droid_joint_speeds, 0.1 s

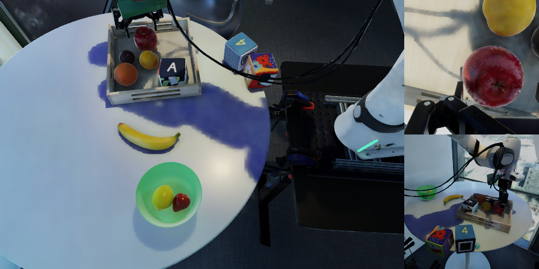R joints -14 46 -8 -76 7 123 40, 705 -259 68, 3 -1 -100, 89 46 2, 88. Camera 465 406 676, 2 -45 -89, -100 -7 1

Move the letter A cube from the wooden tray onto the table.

[0.19, -0.45, -0.07, -0.56, 0.01, 0.09, 0.41, 0.00]
